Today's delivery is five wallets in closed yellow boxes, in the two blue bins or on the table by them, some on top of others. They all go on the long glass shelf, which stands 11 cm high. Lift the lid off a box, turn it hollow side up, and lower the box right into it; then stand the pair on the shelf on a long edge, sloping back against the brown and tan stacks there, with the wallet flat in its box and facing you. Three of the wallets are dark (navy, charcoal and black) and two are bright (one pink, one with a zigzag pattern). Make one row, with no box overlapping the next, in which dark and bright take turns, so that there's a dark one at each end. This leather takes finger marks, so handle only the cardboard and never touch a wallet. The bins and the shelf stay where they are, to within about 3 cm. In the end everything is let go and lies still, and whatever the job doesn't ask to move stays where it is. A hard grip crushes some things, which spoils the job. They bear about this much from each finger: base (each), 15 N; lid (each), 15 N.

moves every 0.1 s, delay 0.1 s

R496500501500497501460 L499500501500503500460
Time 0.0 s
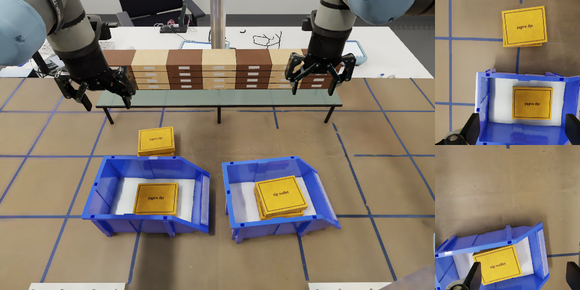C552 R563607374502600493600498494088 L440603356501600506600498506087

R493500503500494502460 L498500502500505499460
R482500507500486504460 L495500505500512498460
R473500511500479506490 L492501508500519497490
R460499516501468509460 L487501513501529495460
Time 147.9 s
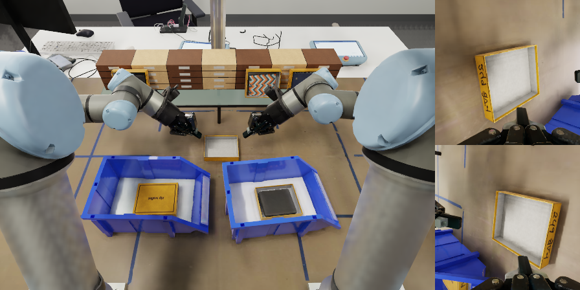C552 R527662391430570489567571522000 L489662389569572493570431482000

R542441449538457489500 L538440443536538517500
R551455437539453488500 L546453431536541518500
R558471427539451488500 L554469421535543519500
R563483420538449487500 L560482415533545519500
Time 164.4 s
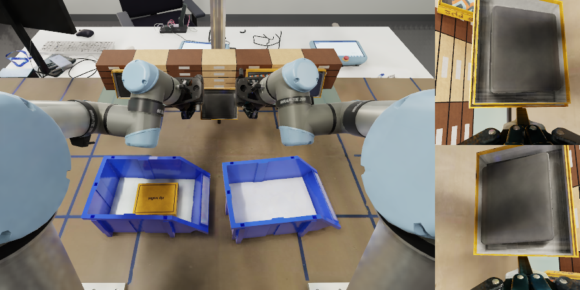C552 R522644412465572561499435576000 L486644411533572561501565424000

R498501568526500501500 L500501569526500501500
R498505566518500500500 L500505567519501500500
R499509563512500500500 L500509564512501500500
R499511554507500500500 L501512555507501500500
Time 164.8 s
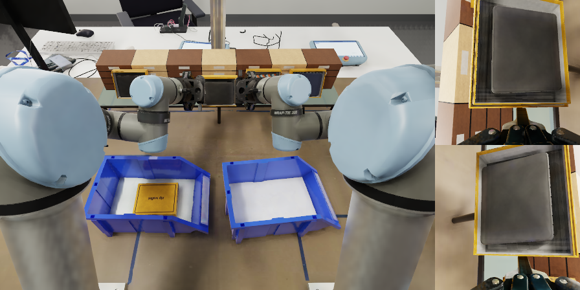C552 R522644428465558574499421562000 L486644427533558575501579438000

R499513547504500500500 L501513547504501500500
R499511535 L501511535
R499509524 L501510525
R499506515 L501506515
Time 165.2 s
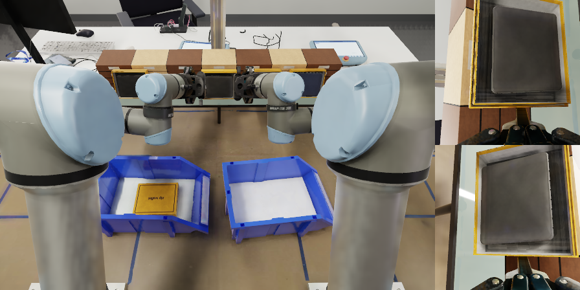C552 R522647439465556576499419559000 L486647438533555576501581441000

R499504508 L501504508
R499502504 L501503504
R499501502 L501502502
L501501501
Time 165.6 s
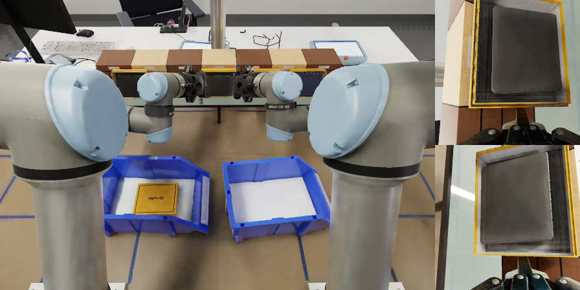C552 R522648441465555576500419559000 L486648440533555576501581441000

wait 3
R499501500 L502501502
R499501501 L502502504499501500500
R499501503499501500500 L502502506
R499502504 L502503507499502499500
R500501503 L501503506
R500501502 L501502504
